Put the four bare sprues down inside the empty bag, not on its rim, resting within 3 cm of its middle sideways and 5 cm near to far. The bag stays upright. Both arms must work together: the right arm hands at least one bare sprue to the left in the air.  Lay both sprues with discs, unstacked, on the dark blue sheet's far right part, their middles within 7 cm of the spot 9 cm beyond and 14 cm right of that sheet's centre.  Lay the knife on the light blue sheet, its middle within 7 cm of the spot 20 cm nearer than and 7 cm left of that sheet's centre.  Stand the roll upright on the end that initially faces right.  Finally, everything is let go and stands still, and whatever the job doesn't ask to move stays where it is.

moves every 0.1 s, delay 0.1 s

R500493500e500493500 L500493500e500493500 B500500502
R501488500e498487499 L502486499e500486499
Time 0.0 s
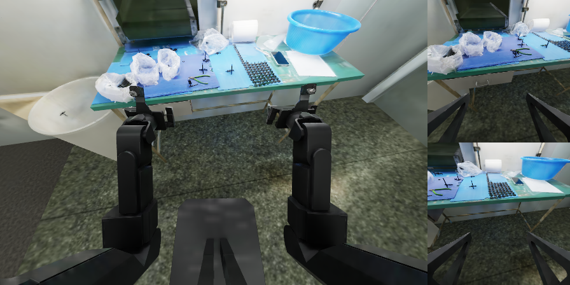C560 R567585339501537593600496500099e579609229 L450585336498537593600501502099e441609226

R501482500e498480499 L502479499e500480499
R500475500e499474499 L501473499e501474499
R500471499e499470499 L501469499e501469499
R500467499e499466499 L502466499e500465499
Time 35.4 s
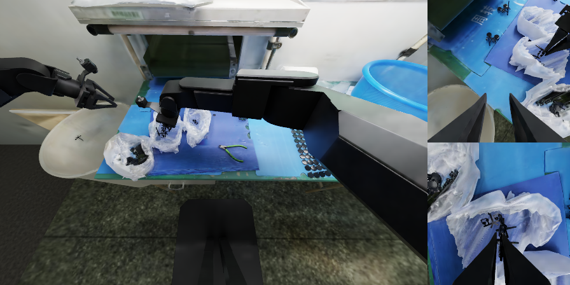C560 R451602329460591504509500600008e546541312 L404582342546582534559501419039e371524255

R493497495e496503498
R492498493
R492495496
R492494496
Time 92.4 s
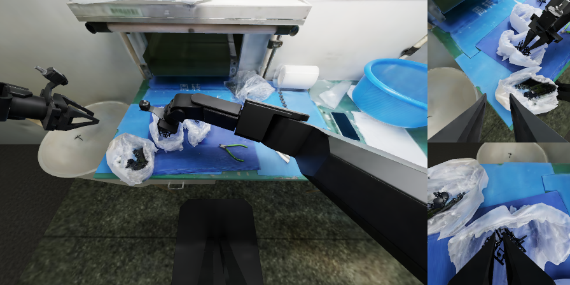C560 R446603325436576505506499600014e552561305 L405574316539582542572500431040e366508227

hold
R503493500
R507488499
R513480498
R517475500
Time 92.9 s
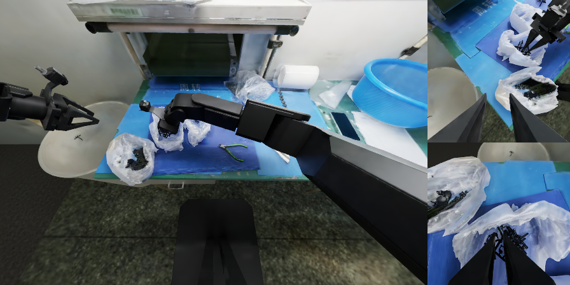C560 R447602324437578504506500600014e554561305 L405574316539582542572500431040e366508227

R516470498
R513468494
R510467475501502501500
R509466460501505499500
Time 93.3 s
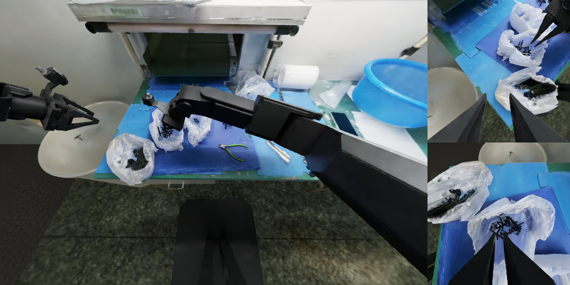C560 R454594322438578505509501600014e561560305 L405574316539582542572500431040e366508227

R504474439501505500492
R501487426500506499492
R499499424498505499500
R496504429499504500506
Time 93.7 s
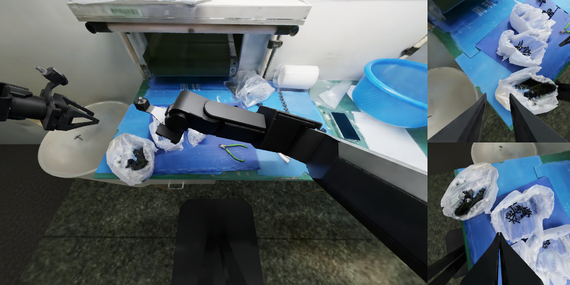C560 R459587306444581516526499597001e562566302 L405574316539582542572500431040e366508227

R491507441500501501505
R490511449499498501505e481508494
R491516463e485501498
R491517469501497500500
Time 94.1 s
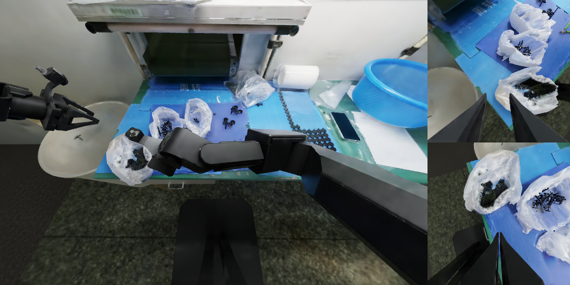C560 R458592286446582518532500595002e556574296 L405574316539582542572500431040e366508227

R492511479
R493509482
R495504489e493498501
R495500494e494495503
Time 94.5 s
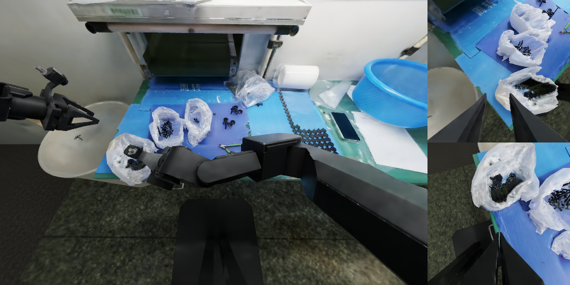C560 R457597280446582518531499595002e553576295 L405574316539582542572500431040e366508227

R496498496
R495494500
R495494500
R496494500
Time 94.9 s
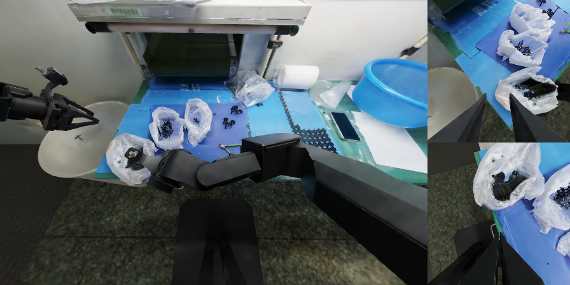C560 R457598278445582517530500595002e553575295 L405574316539582542572500431040e366508227

R497496500
R499498500
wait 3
R496504499
R491509497
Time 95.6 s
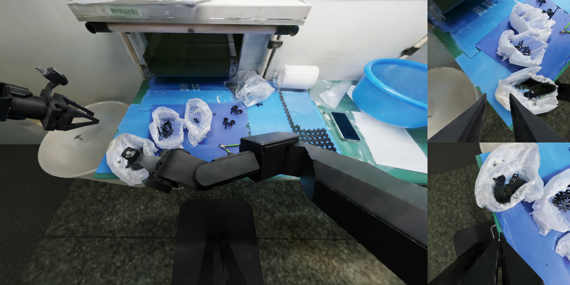C560 R456597278445582517529500596002e552575296 L405574316539582542572500431040e366508227

R486517495
R484523494e486505494
R485526493e486507491
R486525492498500498500
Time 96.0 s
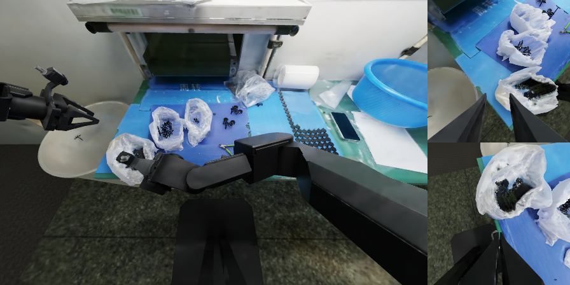C560 R449602277444580519529498596002e547575295 L405574316539582542572500431040e366508227

R488518497497501498500
R490514498497500498500
R491508503
R493506505
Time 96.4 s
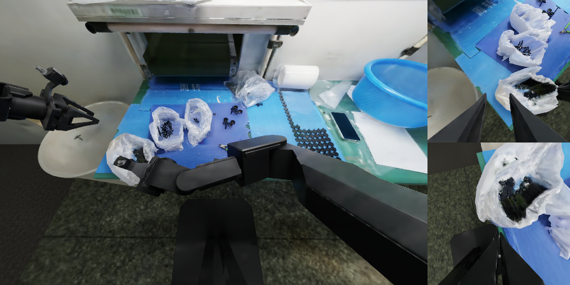C560 R445607277444581518528498596002e543576293 L405574316539582542572500431040e366508227

R495504506
R495502506
R496501506
R496501507e499504496
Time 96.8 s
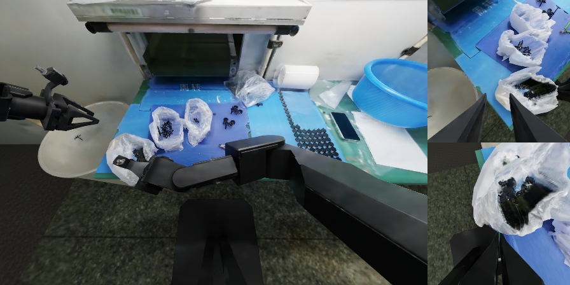C560 R443608278445582517528499596002e542576293 L405574316539582542572500431040e366508227

R496501508e500504496
R496501509
R497502506
R497501505
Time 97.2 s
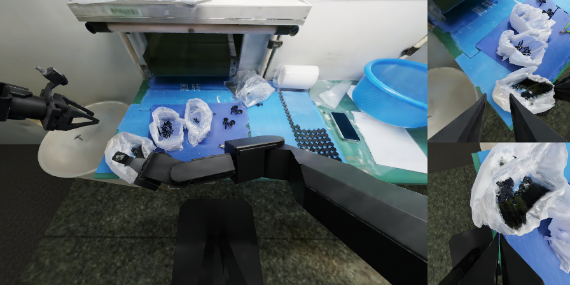C560 R442608282445582517528498596002e542576293 L405574316539582542572500431040e366508227

R498501503
hold
hold
hold
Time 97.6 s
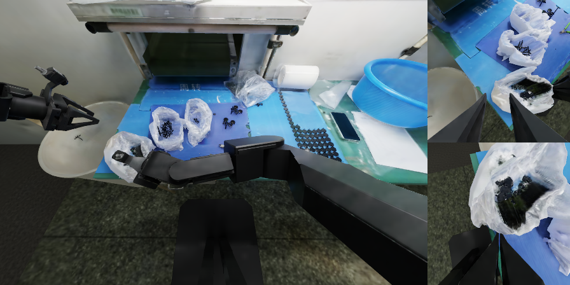C560 R441608282445582517528498596002e541576293 L405574316539582542572500431040e366508227

hold
hold
hold
hold
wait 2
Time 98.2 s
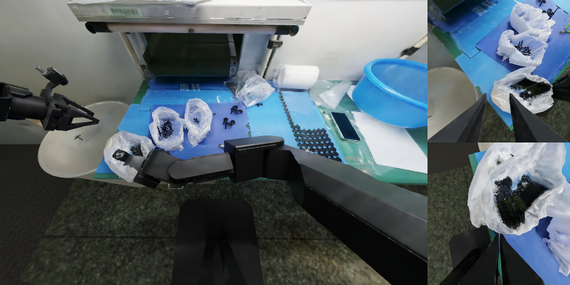C560 R441608283445582517529499596002e542576293 L405574316539582542572500431040e366508227

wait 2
R506494499
R512489498
R523478498
R531470501
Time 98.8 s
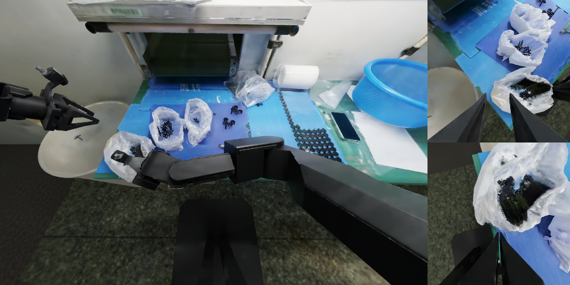C560 R443606280446582515528501596002e543576293 L405574316539582542572500431040e366508227

R542462510
R547453516504500501500
R555457520504507507540
R561467521503513513540
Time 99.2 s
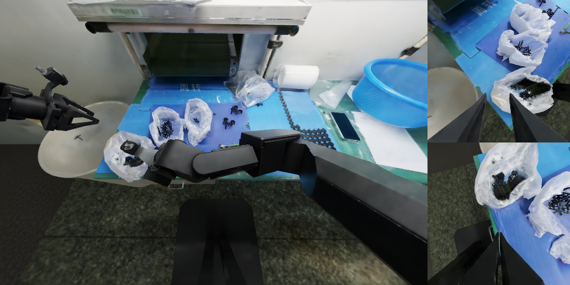C560 R458593283445582516530501595008e556573296 L405574316539582542572500431040e366508227

R569483521502517514540e579504483
R571491519501520516531e582510468
R571492519501520516520
R572493519500521515508
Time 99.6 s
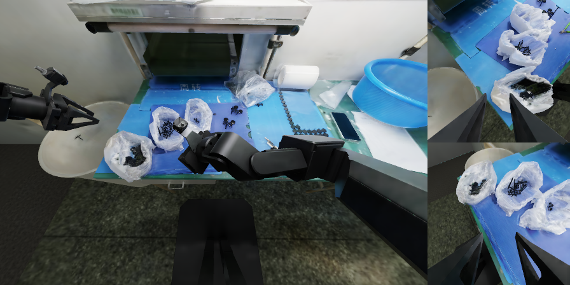C560 R482587293435568534552508585061e584575289 L405574316539582542572500431040e366508227

R572493520499521515500
R572492520500521515500e570497432
R574492522501522515500e564492428
R572494521500522515500
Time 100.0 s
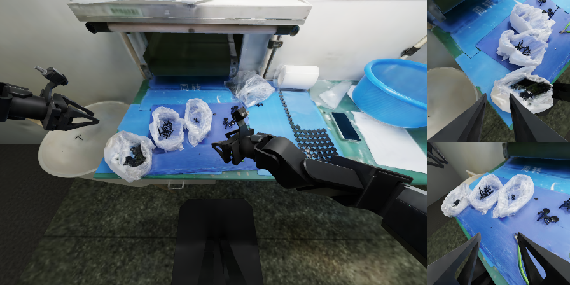C560 R508584303433552553571525566065e612576267 L405574316539582542572500431040e366508227

R573492524501522513500
R573492524502522513500
R573493525502522513500e530477443
R574498524500522512500e522480447
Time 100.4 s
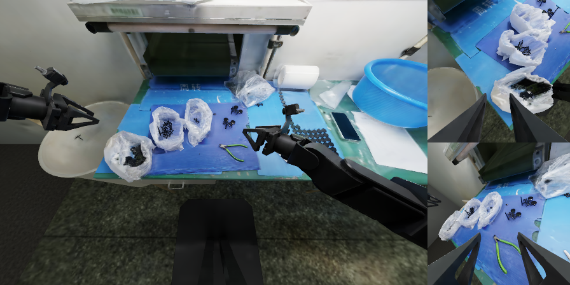C560 R537581312441534574578547541065e630568241 L405574316539582542572500431040e366508227

R576497527500523513500
R575497526500523512500
R576496527501523511500
R573496525500522512500
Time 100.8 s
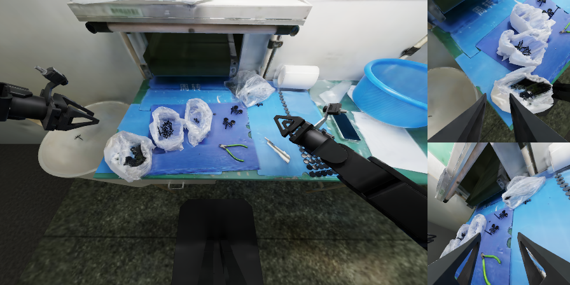C560 R561579321458524588575564519065e635564225 L405574316539582542572500431040e366508227

R574496525500522512500e492509475
R573494525501522513500e486518480
R571496524501523517500
R570497524500522515500
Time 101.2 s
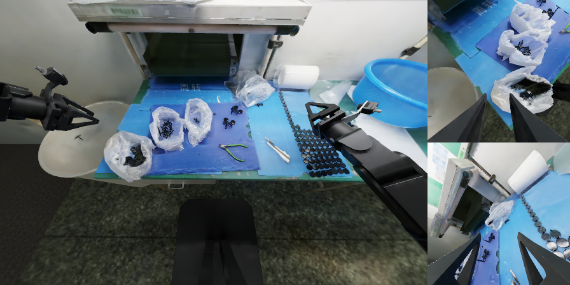C560 R589577331481518597562578498065e632568217 L405574316539582542572500431040e366508227

R569494524500521514500
R565490525502520514500e484522513
R553486522503517510500e485520516
R542490518503514510500
